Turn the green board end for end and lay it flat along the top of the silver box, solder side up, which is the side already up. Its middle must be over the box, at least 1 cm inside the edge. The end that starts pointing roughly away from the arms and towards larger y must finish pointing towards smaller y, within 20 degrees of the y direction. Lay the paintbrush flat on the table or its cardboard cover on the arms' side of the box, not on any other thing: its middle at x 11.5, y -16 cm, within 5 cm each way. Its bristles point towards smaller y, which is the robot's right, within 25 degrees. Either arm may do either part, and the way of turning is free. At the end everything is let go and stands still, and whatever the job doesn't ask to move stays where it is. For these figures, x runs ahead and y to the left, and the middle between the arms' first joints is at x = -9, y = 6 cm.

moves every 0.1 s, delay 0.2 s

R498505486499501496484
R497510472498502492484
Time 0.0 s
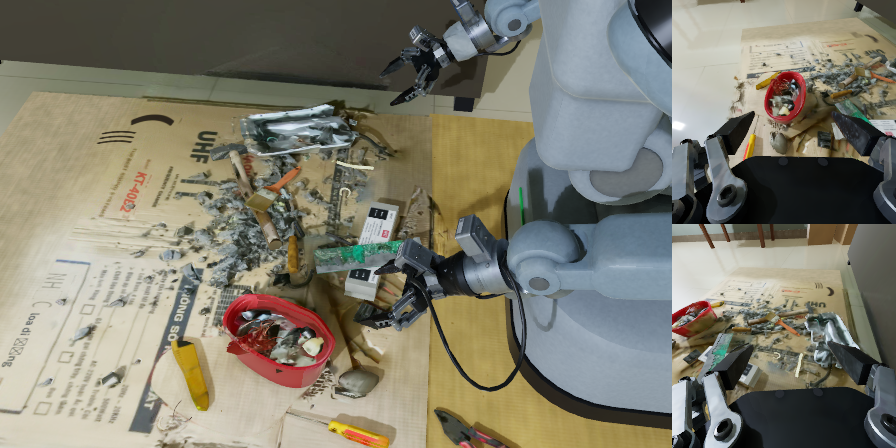C547 R526715542418556486483501599102e664626556 L512719411422559520526502597101e652643368

R495503475498501496489
R494503475499501496500
R496510471500502492500
R493508461498501491500
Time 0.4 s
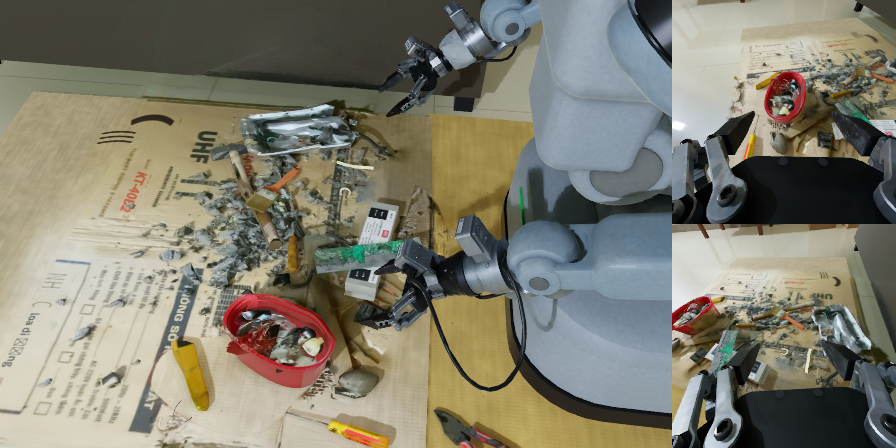C547 R526720534424564488486503599087e662630555 L512719411422559520526502597101e652643368

R494503474498501495500
R493503475499501495500
R496510471501501491500
R492507462500500491500e477529496
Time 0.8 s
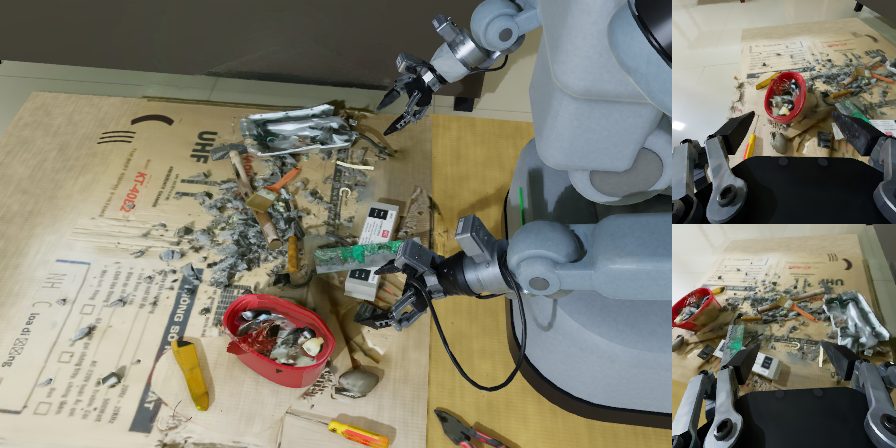C547 R525724523432573489489505599087e658638553 L512719411422559520526502597101e652643368

R493503473499500495500e480517505
R493503473500500495500
R496510470502500491500
R492508461500500490500e439518531
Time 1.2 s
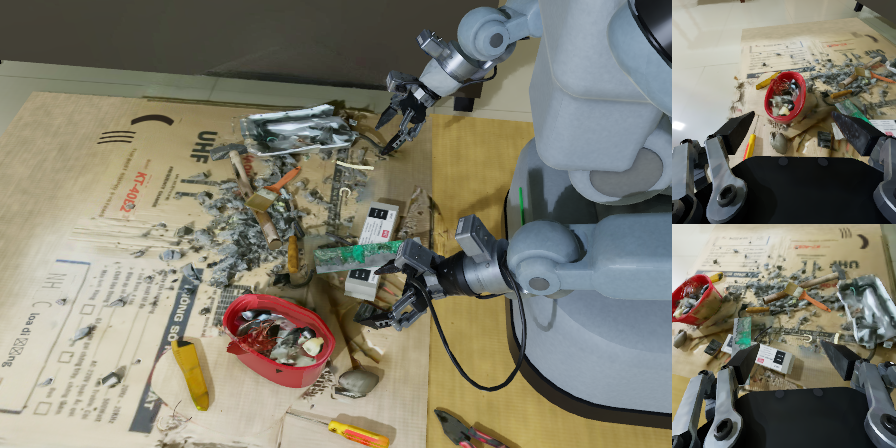C547 R524728513441581491491504599087e649647554 L512719411422559520526502597101e652643368

R493504475501498494500e449507534
R493505477503496494500
R497511469502498489500
R492510465503498489500e423516510
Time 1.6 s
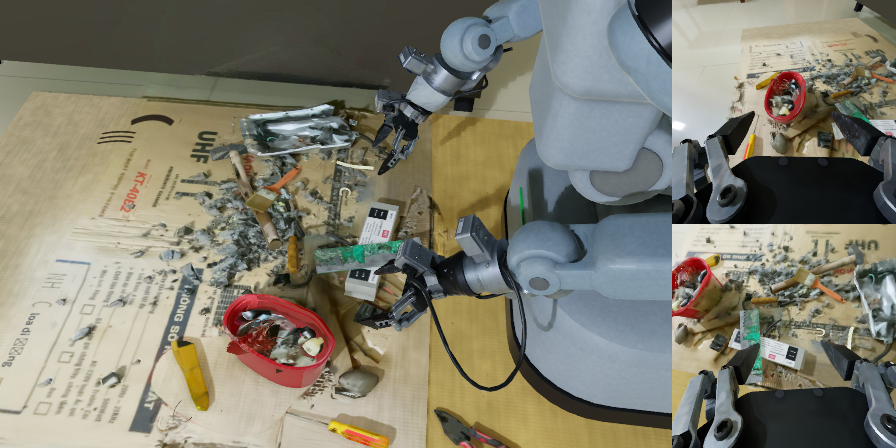C547 R523732500453588492492505600087e630653560 L512719411422559520526502597101e652643368

R492505479503498494500
R492506478503497494500
R496512472503497489500e442511490
R492510467503497489500e436510487
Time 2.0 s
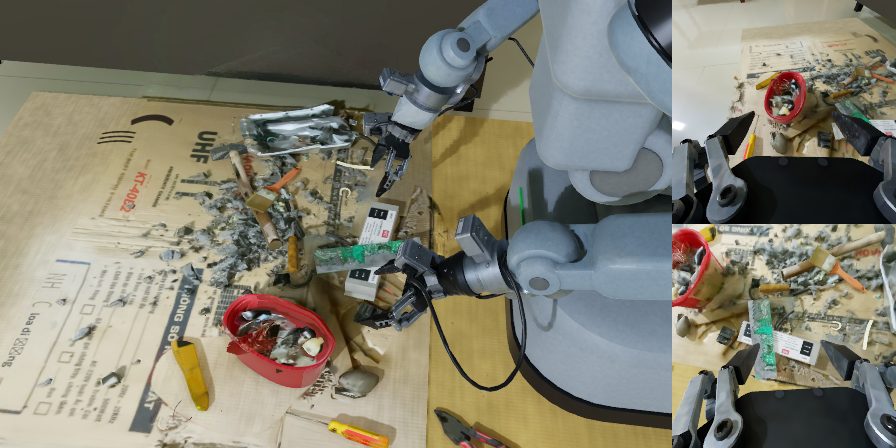C547 R522736490466594495491502600087e607659561 L512719411422559520526502597101e652643368

R490513475504496490500
R493517477503496489500
R495517484503497490500e454499486
R494512489503498494500e463495492
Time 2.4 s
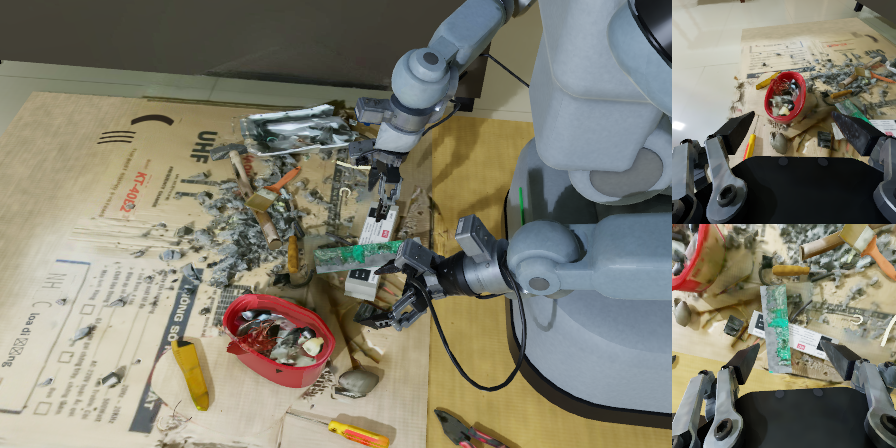C547 R521741477483599496486502599087e587662555 L512719411422559520526502597101e652643368

R496512495502498495500
R498513498502498495500
R498512500502499496500e478492499
R499509499501499496500e476489502
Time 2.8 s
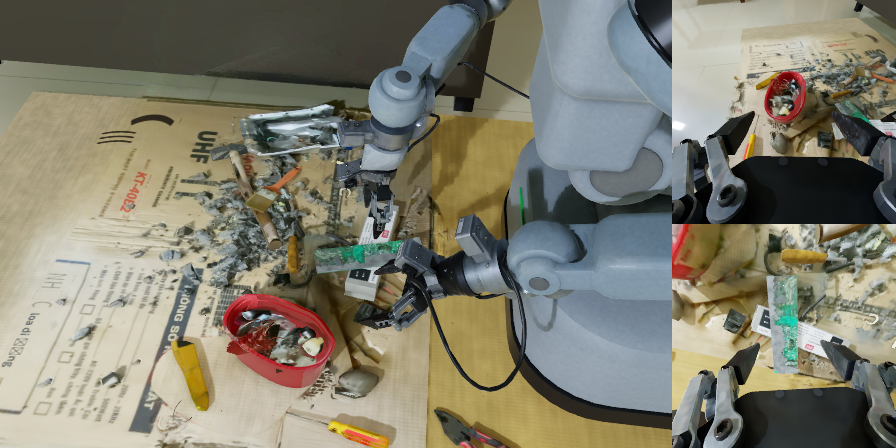C547 R520747474492600499483500599087e574661552 L512719411422559520526502597101e652643368

R498507501501498497500
R498507500501498497500
R500507497500499497500e480490499
R499507498500499497500e476486501
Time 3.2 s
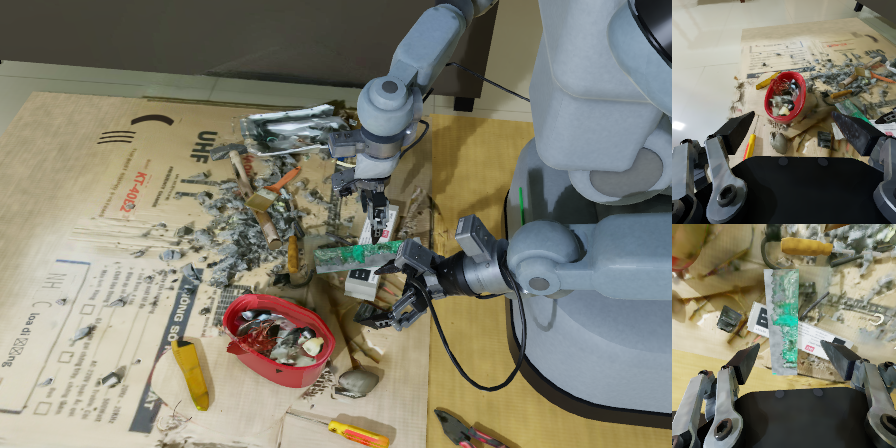C547 R520750474497600500481500598087e567658551 L512719411422559520526502597101e652643368

R497505503
R498502502
Re494496500
Re494496500
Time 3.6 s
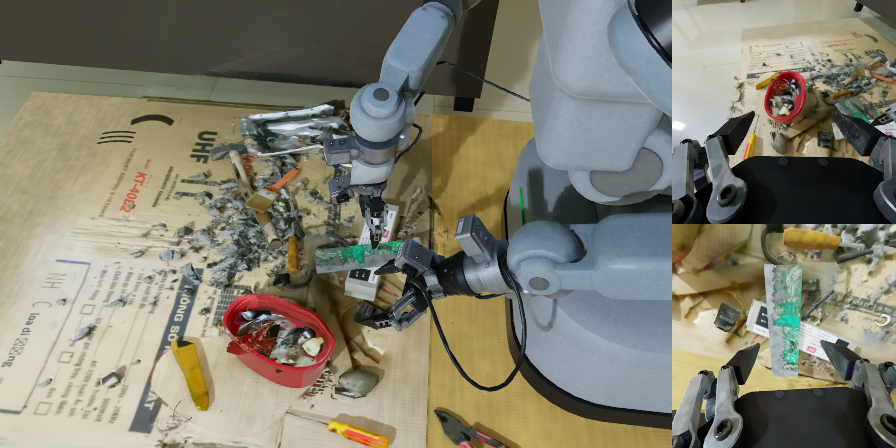C547 R519752474500600500480500598087e562655551 L512719411422559520526502597101e652643368

hold
hold
hold
hold
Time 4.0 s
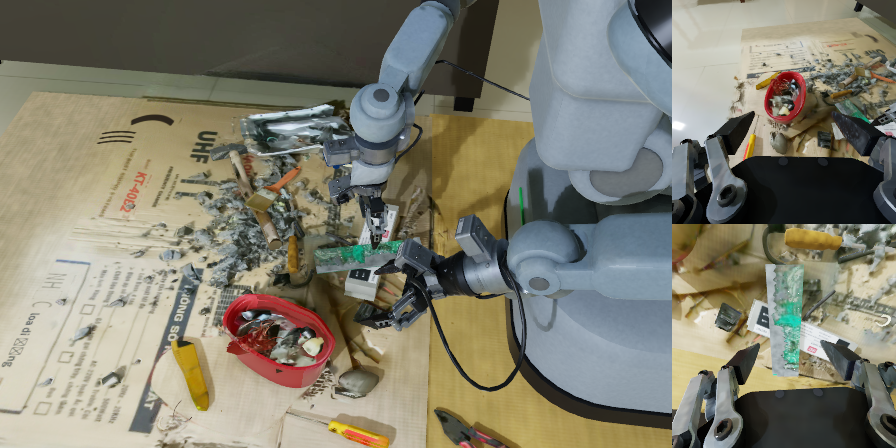C547 R519752473500600500480500598087e561655551 L512719411422559520526502597101e652643368

hold
R501509498500501500500
R502518497500502500500
R504524497501502500500e490498493
R504525497501502499500e486495493
R499521500501501500500
R498519501
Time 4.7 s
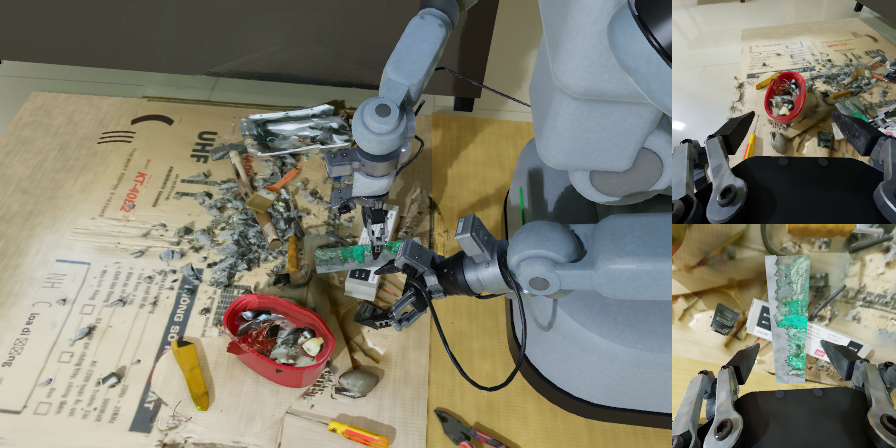C547 R520760471500600500483501599087e559655549 L512719411422559520526502597101e652643368

R500516501e489495496
R502514500e486493496
R498508503
R499506502
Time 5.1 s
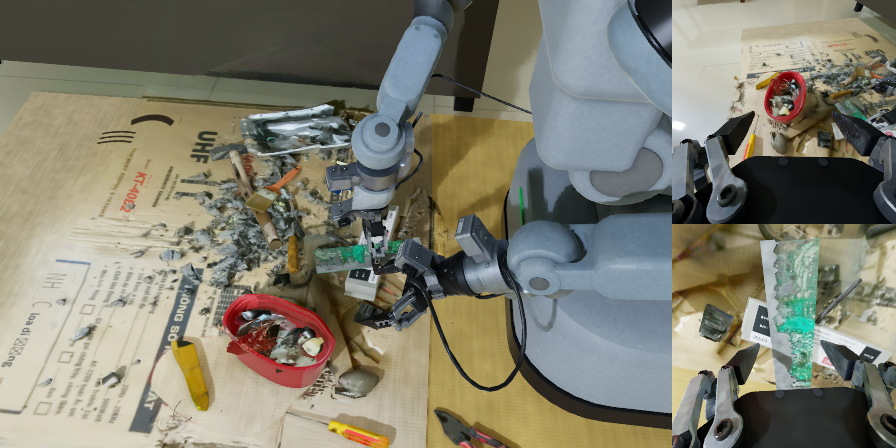C547 R520767471500600500484500599087e556654547 L512719411422559520526502597101e652643368

R499503500500501500460
R499501500500501500460e493495499
R500501499500500500460e493495499
R500500500
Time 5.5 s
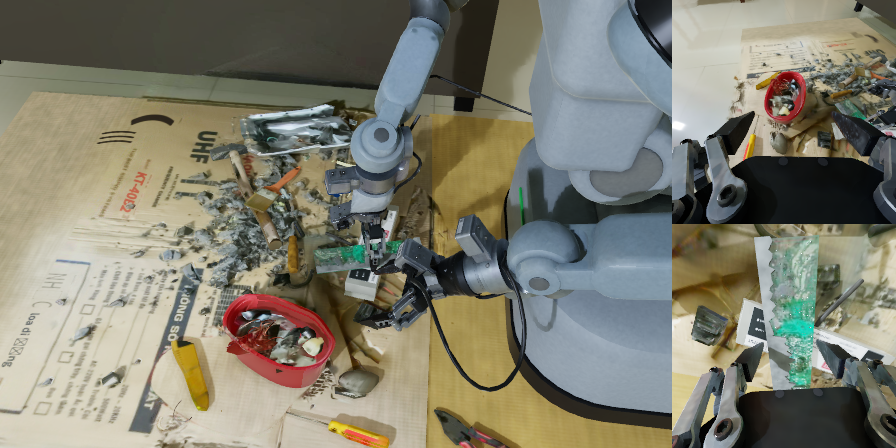C547 R520768472500600500485500599062e554653546 L512719411422559520526502597101e652643368

R500500500
hold
R501500500500500500514
hold
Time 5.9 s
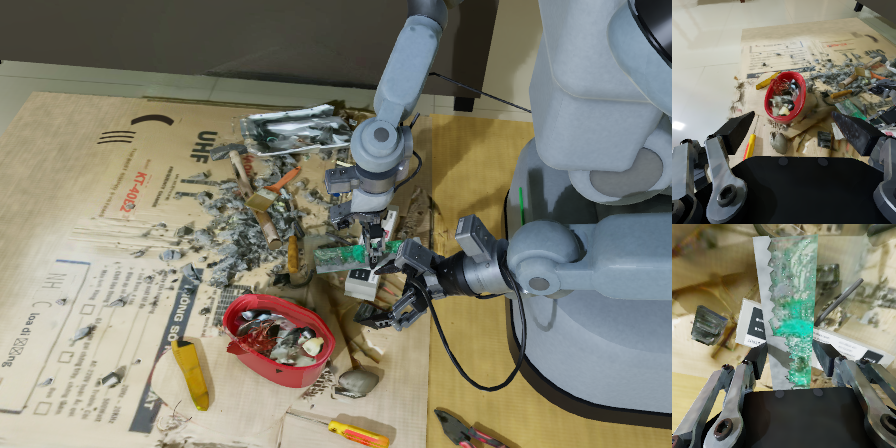C547 R520768472500600500484500599062e553652547 L512719411422559520526502597101e652643368

R500500500500500500496
R500500501501500500490
R500500501501500500492
hold
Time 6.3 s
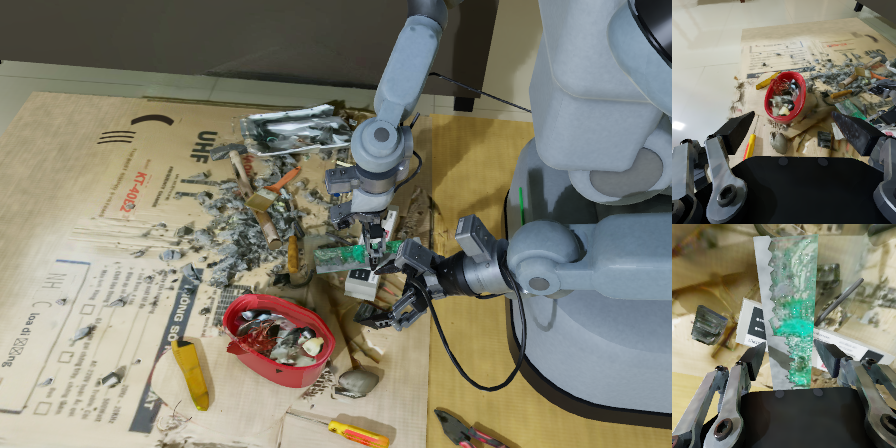C547 R520768472500600500484500599063e553652547 L512719411422559520526502597101e652643368

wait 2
R500495500
R500490500
R499485499
R498482500e490487507
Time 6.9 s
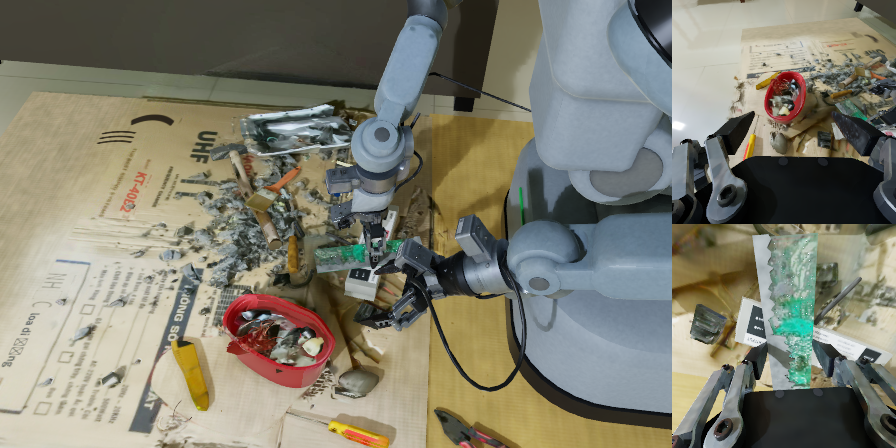C547 R521767472501600501484499599062e552651547 L512719411422559520526502597101e652643368

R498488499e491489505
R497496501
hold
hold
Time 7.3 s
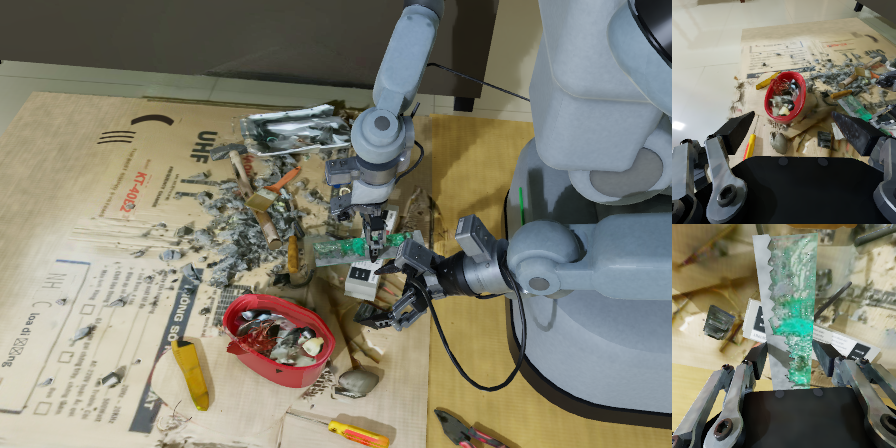C547 R520762472500600500484500599062e550649548 L512719411422559520526502597101e652643368

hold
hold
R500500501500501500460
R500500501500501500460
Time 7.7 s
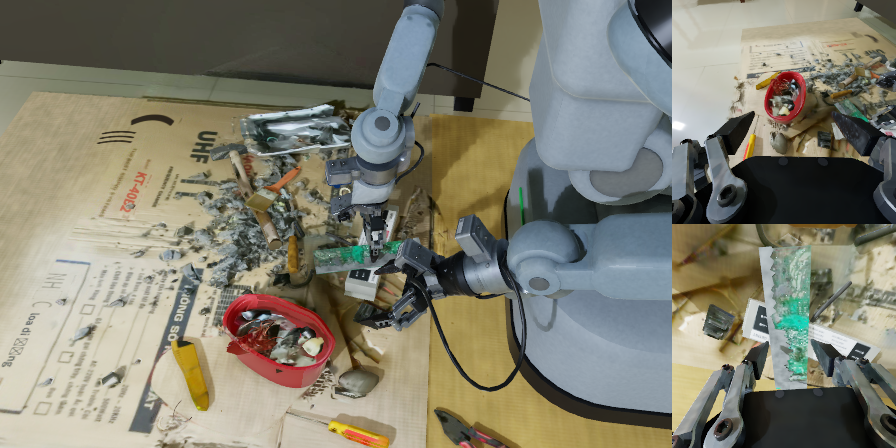C547 R520762472500600500484500599062e550649548 L512719411422559520526502597101e652643368

R500500500500500500460
R500500500500500500468
R500500499500500500479
R500500499500500500493
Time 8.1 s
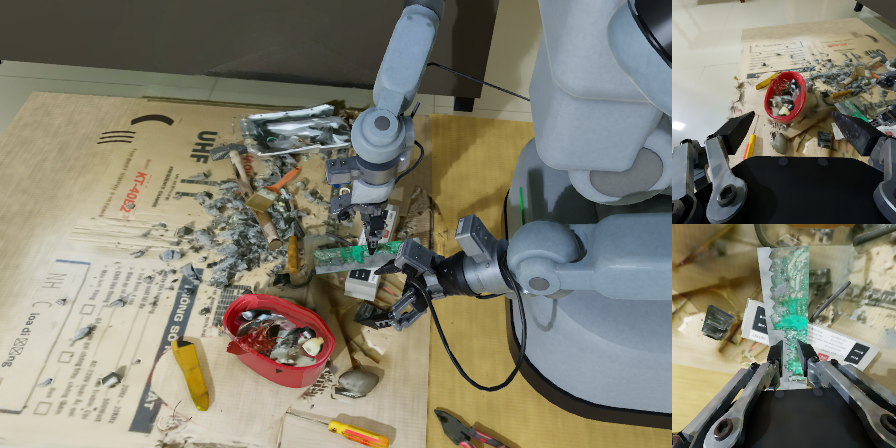C547 R520762472500600501485499599007e551649548 L512719411422559520526502597101e652643368

hold
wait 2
R501499501500508500500
R501499503500516500500
R502500504499519500500
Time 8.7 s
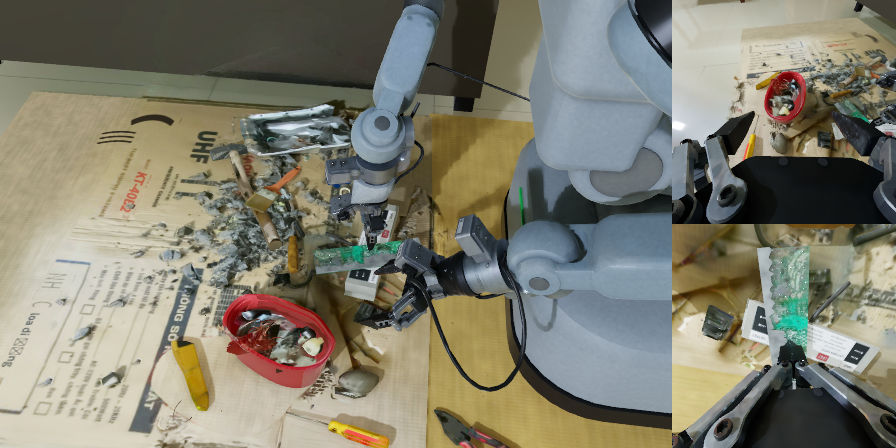C547 R520762472500600501489499599000e551649549 L512719411422559520526502597101e652643368

R502500505499519500500
R503500505500518500500
R503500503500518500500
R503500503500519499500
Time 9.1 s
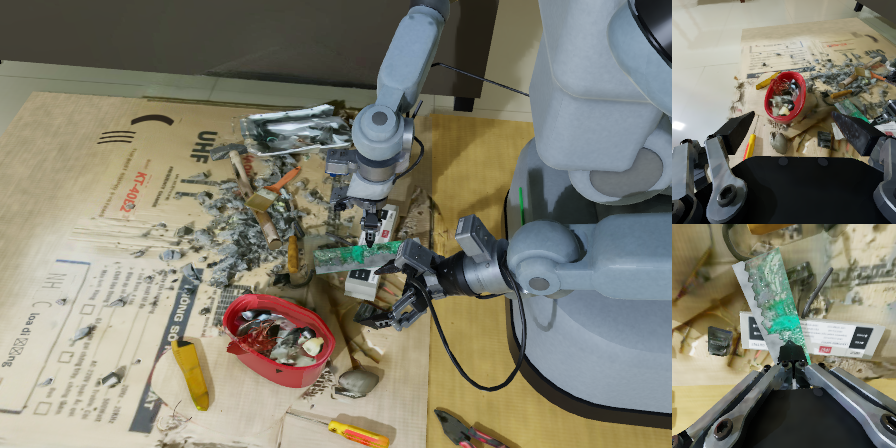C547 R520762474499600501517499599000e555652550 L512719411422559520526502597101e652643368

R503500504500519499500
R502500504500519500500
R503500505499519500500
R503500504499518500500
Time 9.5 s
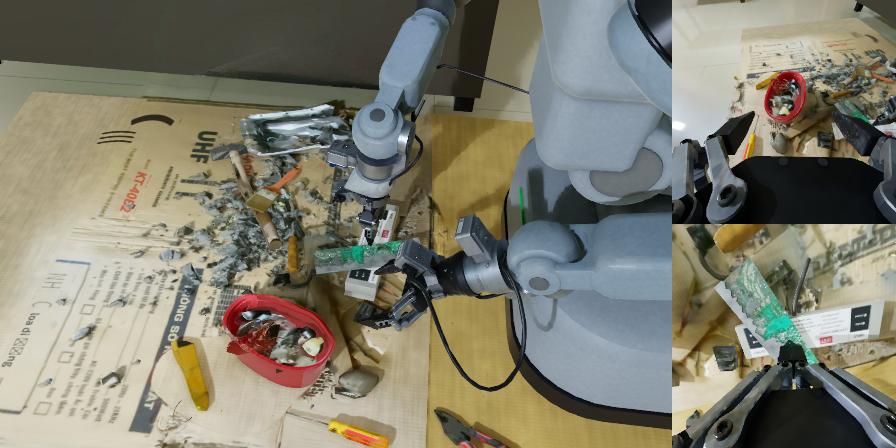C547 R520762476500600501544499590000e559654550 L512719411422559520526502597101e652643368

R502500505500518500500
R503500503500519499500
R503500504500519499500
R502500504500519500500
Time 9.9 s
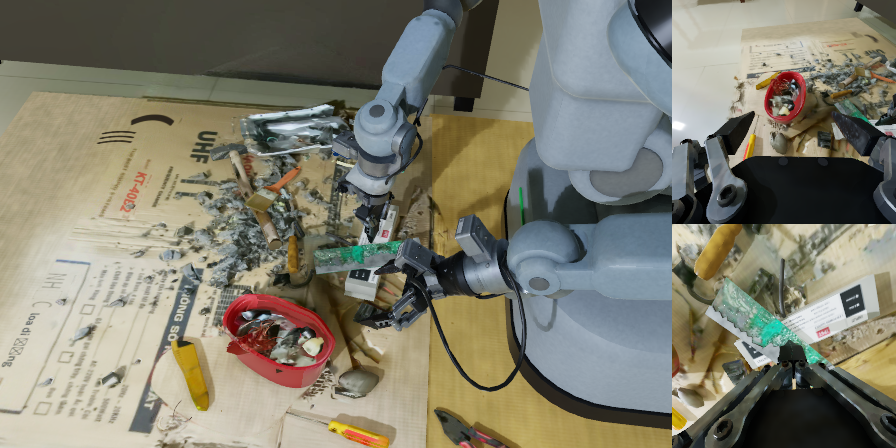C547 R521762477500600501567500574000e564656551 L512719411422559520526502597101e652643368

R502500504500519500500
R503500504499518500500
R503500504499518500500
R502501505500519500500
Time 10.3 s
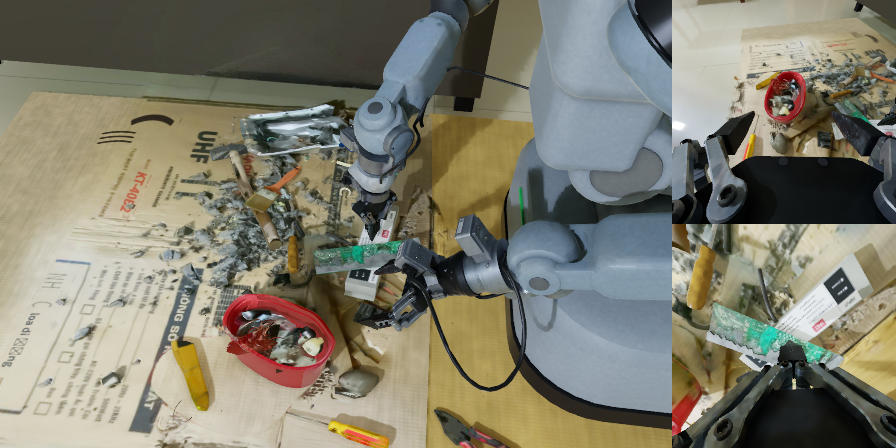C547 R521762479500600501585500553000e568659551 L512719411422559520526502597101e652643368

R501501503500519500500
R501501502499519500500
R502501502499518500500
R502502503500518500500
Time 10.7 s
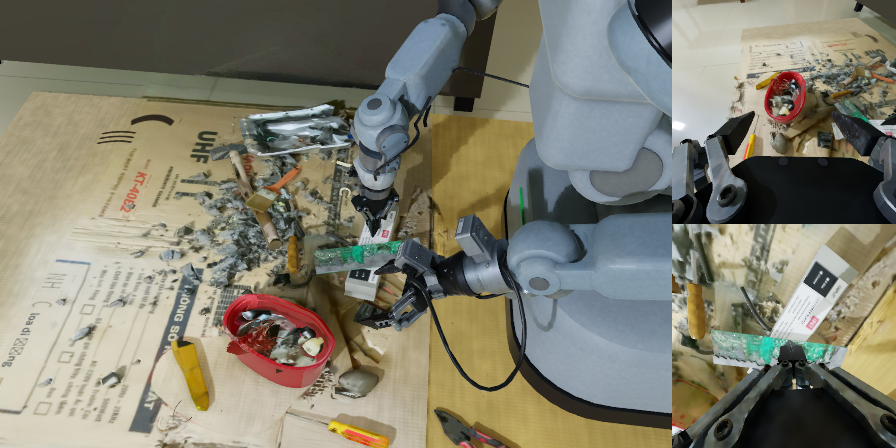C547 R522762481500600501596500527000e573661550 L512719411422559520526502597101e652643368

R502503502500519500500e523514489
R501503500499519500500e537524477
R504504500499519499500
R505505500499520499500
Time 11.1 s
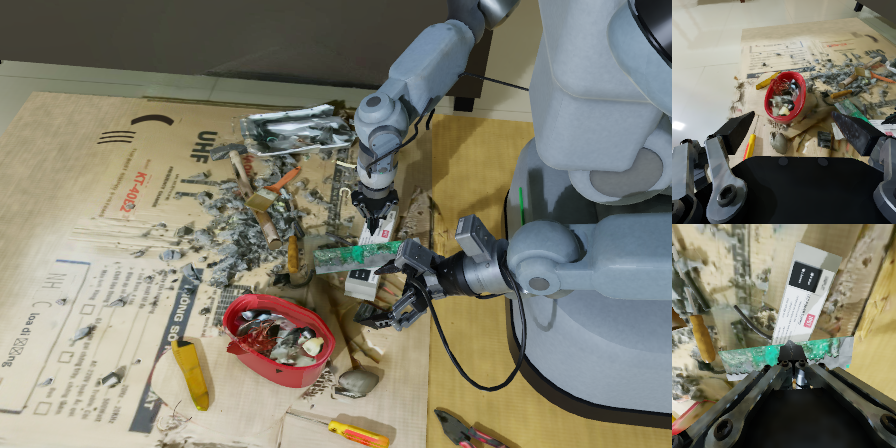C547 R521762483499600501600501501000e582667545 L512719411422559520526502597101e652643368

R504506500499521499500
R505508500498513499500
R505509500499505499500
R501508503500502500500e509504486
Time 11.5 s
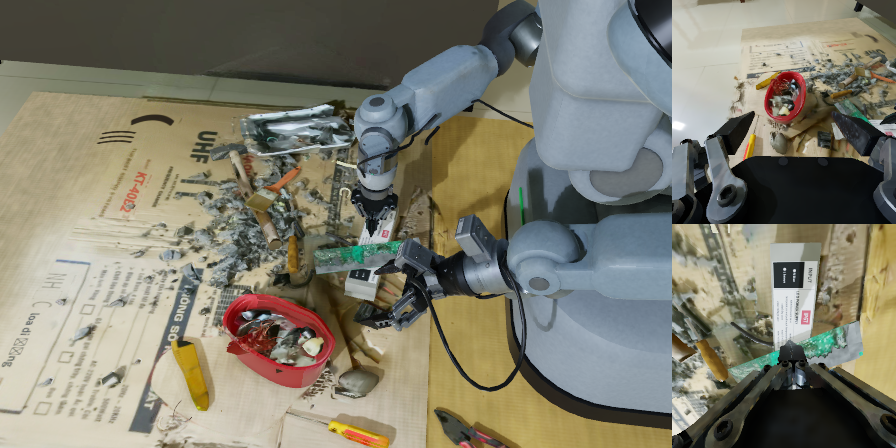C547 R522764482500600500597500477000e596675531 L512719411422559520526502597101e652643368

R500507500e510505483
R502508500500502499500
R501505501
hold
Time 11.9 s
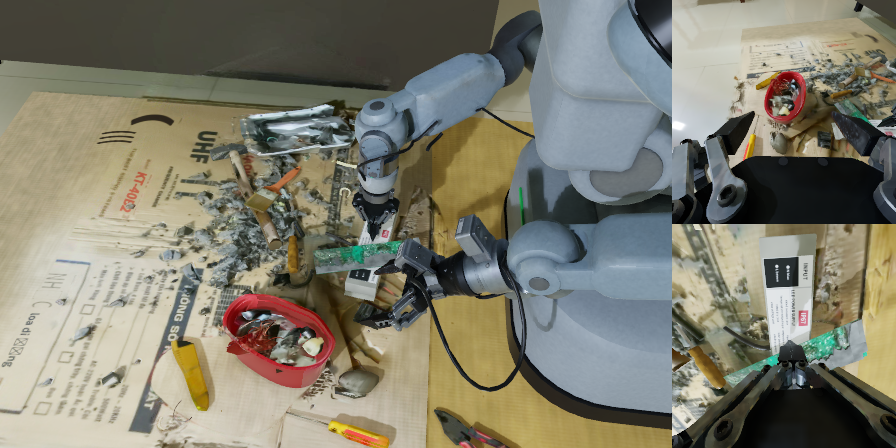C547 R523767483500600500597500475000e600677526 L512719411422559520526502597101e652643368

R498500501
R498500501
R498499501
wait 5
R500491500500499500500
R500481500500497500500
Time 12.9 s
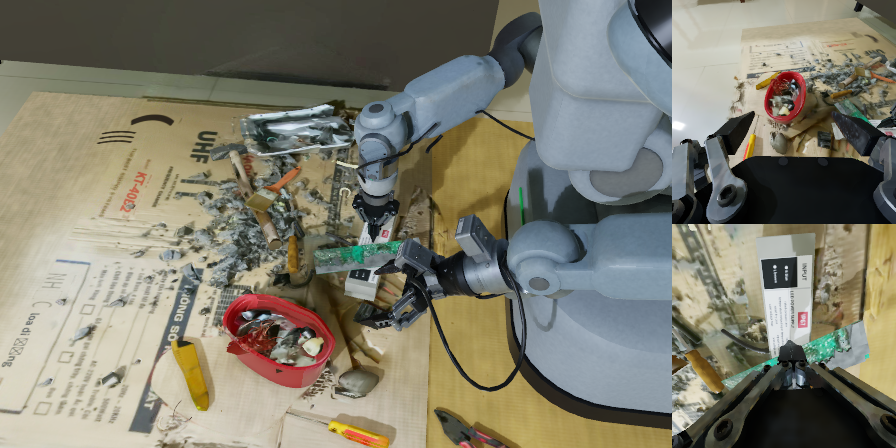C547 R523768483500600501597500475000e600677526 L512719411422559520526502597101e652643368

R499484499500489501540
R499491499500483501540e499499506
R501495499500481500540e498498506
R502495499499482499540
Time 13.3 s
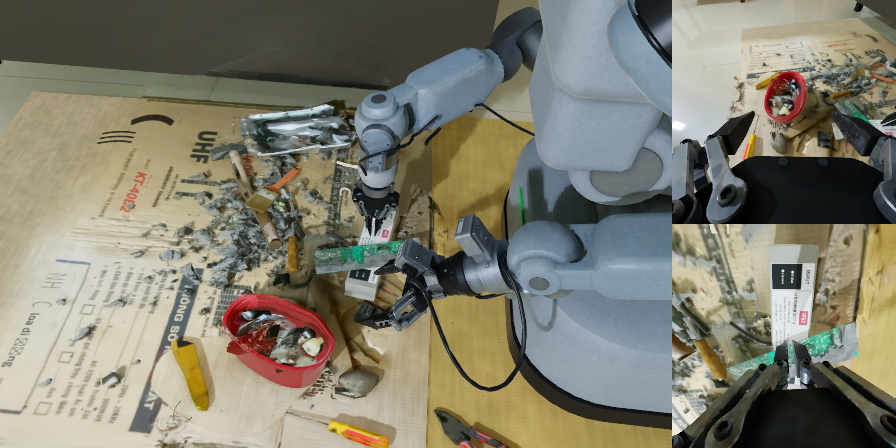C547 R522762483499600501599501489027e598676529 L512719411422559520526502597101e652643368

R502495499500481499540
R500495499500481500534
R500495497500481500519
R500495498500481500507e483492519
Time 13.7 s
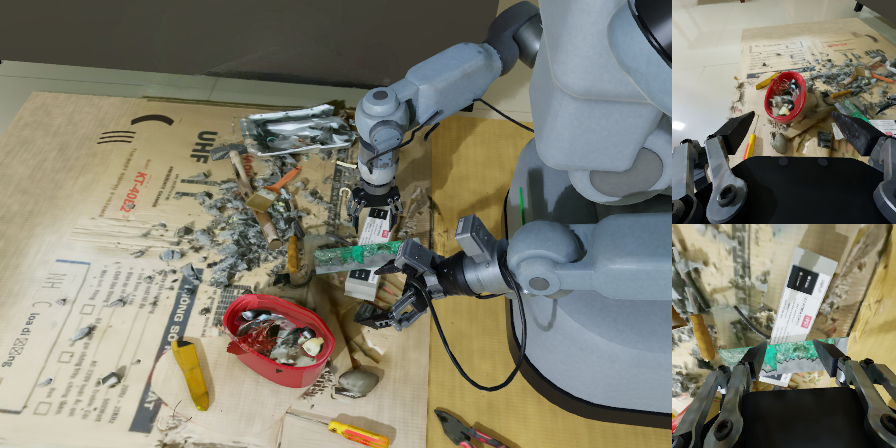C547 R522760483500600500599500516078e596674534 L512719411422559520526502597101e652643368

R500495496500481499500e480490520
R498496498501481500500
R499497495500481500500
R501499496500481500500
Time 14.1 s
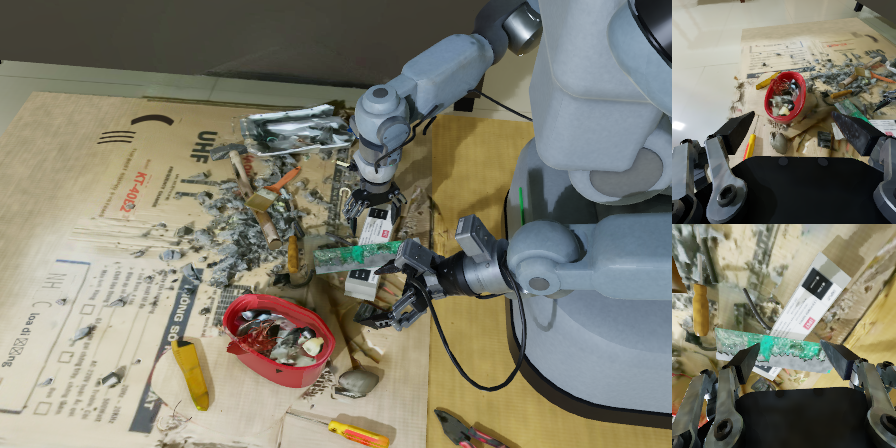C547 R521758481500600501591500543085e590671539 L512719411422559520526502597101e652643368

R500499496500481500500e482490513
R500499495500481499500e479489514
R498499496501481500500
R499500495500481500500
